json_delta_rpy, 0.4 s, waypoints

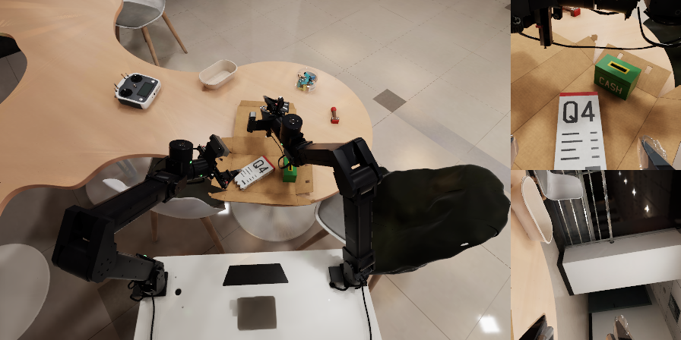R 545 -57 198, 92 39 1, 9 -22 97, 42. L 330 61 160, 44 -80 -42, -87 -49 1, 78. Camera -145 12 875, 53 -3 -85, -5 -100 1

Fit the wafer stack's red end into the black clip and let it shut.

{"right": {"position": {"x": 0.3, "y": -0.1, "z": -3.7}, "rotation": {"roll": 37.1, "pitch": 14.7, "yaw": 5.9}, "grip": 0.36}, "left": {"position": {"x": 11.6, "y": -15.0, "z": -41.9}, "rotation": {"roll": 6.6, "pitch": 3.8, "yaw": 2.9}, "grip": 0.99}}
